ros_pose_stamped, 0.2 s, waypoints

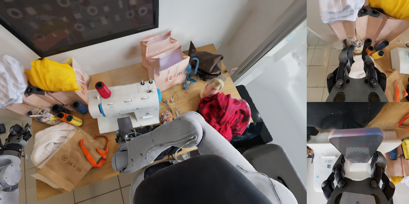R 372 128 120, 60 -5 -80, 10 100 1, 83. L 511 568 272, 87 -1 -49, -1 -100 1, 21. Camera 213 23 1015, 30 -10 -95, -29 -96 0
right_pose: {position: {x: 0.3721, y: 0.1283, z: 0.1195}, orientation: {x: 0.049, y: 0.947, z: -0.008, w: 0.318}}
right_gripper: {position: 0.0827}
left_pose: {position: {x: 0.5108, y: 0.5685, z: 0.2718}, orientation: {x: 0.863, y: -0.001, z: 0.506, w: 0.005}}
left_gripper: {position: 0.0213}

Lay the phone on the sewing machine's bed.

right_pose: {position: {x: 0.3879, y: 0.1271, z: 0.1135}, orientation: {x: 0.040, y: 0.947, z: -0.012, w: 0.319}}
right_gripper: {position: 0.0419}
left_pose: {position: {x: 0.5109, y: 0.5688, z: 0.2715}, orientation: {x: 0.863, y: 0.000, z: 0.505, w: 0.005}}
left_gripper: {position: 0.0220}
